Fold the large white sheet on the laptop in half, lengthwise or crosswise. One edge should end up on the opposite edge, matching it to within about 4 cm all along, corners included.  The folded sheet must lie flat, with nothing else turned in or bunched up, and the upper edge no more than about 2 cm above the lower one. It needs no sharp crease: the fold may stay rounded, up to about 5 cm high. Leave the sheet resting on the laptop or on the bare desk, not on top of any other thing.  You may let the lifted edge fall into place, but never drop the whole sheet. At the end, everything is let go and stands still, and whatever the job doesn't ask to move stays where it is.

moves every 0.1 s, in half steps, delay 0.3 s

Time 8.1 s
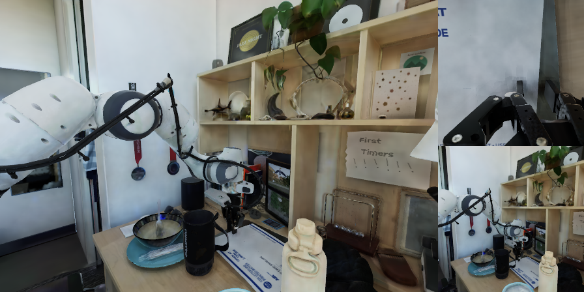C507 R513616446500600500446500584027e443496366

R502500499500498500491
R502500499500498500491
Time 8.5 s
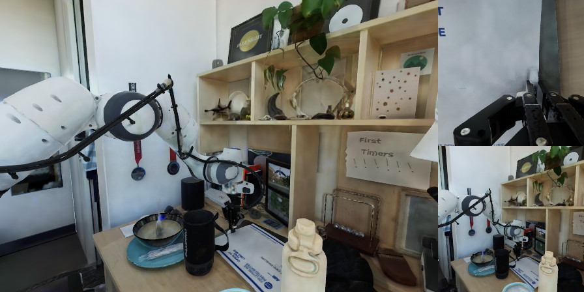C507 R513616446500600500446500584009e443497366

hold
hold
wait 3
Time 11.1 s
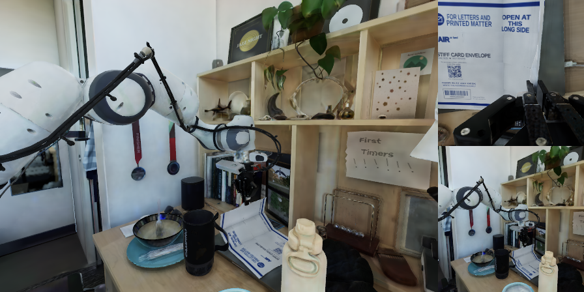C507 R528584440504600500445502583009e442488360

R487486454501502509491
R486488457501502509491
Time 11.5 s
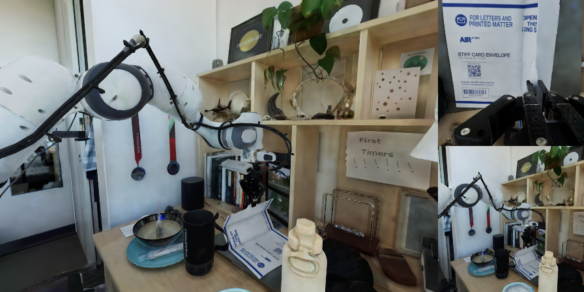C507 R532582432503600500445502583009e443486356

R482488466501502509491
R481488467502502508491
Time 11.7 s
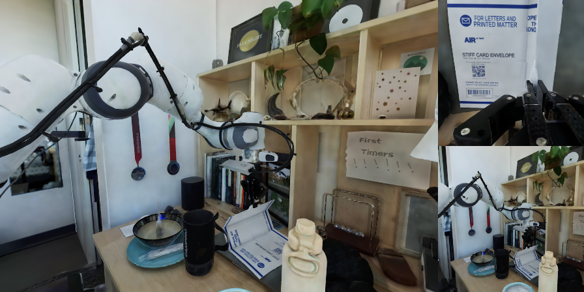C507 R534582430503600500445502583009e443486356

R479488468502502508491
R480488470501502506491
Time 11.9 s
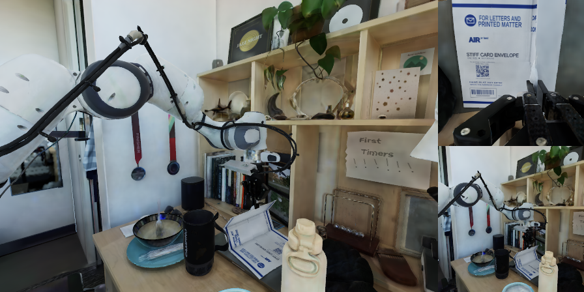C507 R535582429503600499444502583009e443485355

R478488476501502506491
R475490482501500506491
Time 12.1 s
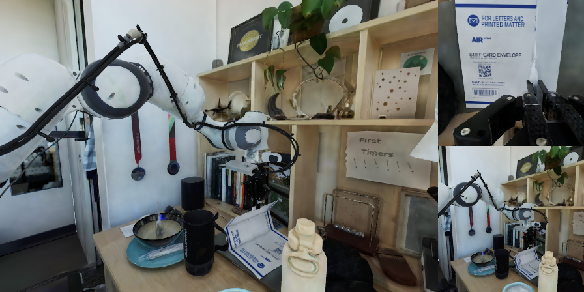C507 R535582428503600499445502583009e443485355

R473490486501500506491
R473490486501500506491
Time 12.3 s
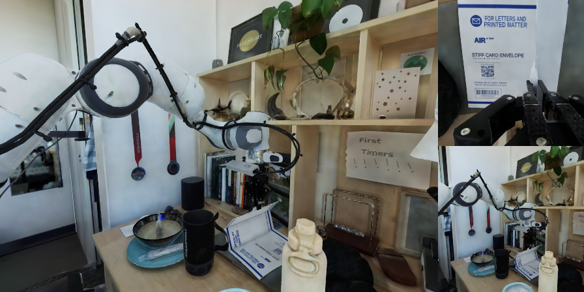C507 R536582426503600499445502583009e443485354

R473490486501502506491
R473490486501502506491
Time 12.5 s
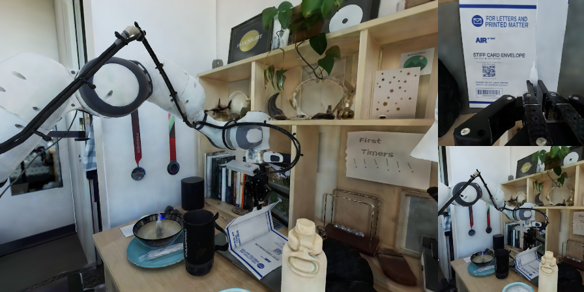C507 R536582426503600499445502583009e443485354

R477490488501502506491
R482492490
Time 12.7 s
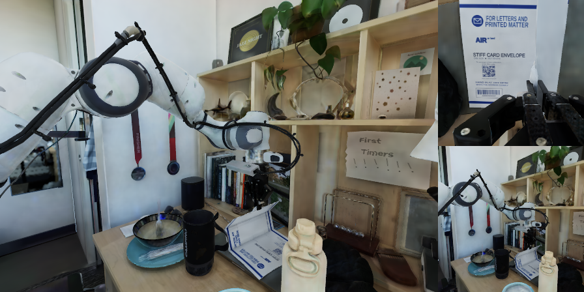C507 R536582426503600499445502583009e443484354

R487496494
R492500498
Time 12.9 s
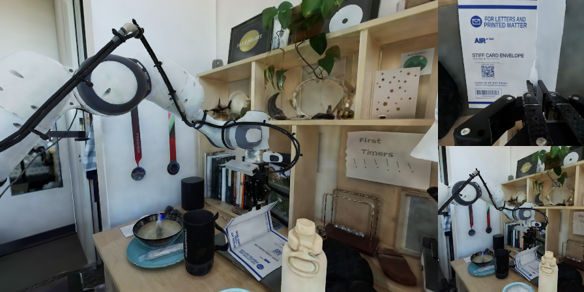C507 R535581425502600499445502583009e443484353

R497502502
R499504503
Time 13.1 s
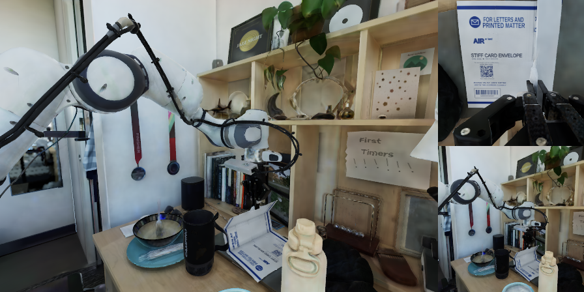C507 R534580424501600500445501584009e442482352

R502502503
R504502502
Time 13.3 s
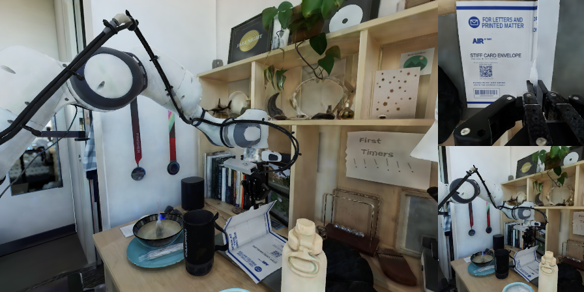C507 R533580424500600500445501584009e442482352

R504502502
R504502502
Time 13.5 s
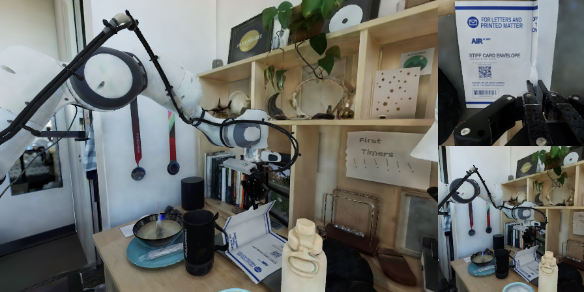C507 R532580424500600500445500584009e442481352

R504502502
R504502502
R504502502
R504502502
R522508478496500498491
R538514454491500493491
R539514451491498493491
R546526440488498491491
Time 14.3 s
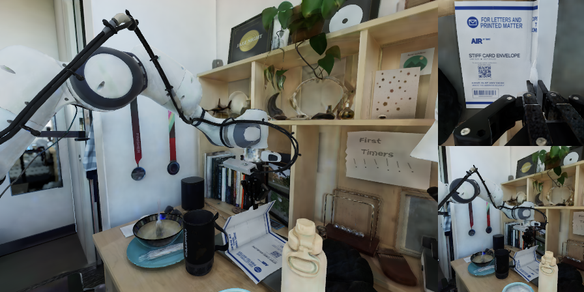C507 R532580424500600500445500584009e442482352

R548534436487498489491
R552542432483498487491
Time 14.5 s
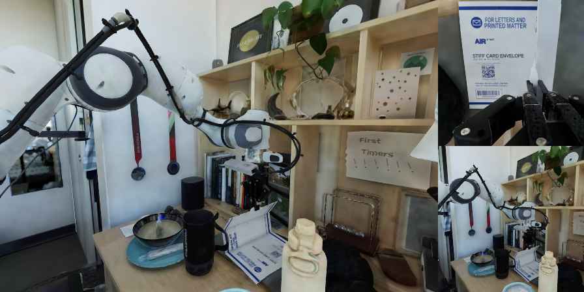C507 R533581422500600499445501584009e442482352

R552554432485498486491
R552564434484496484491
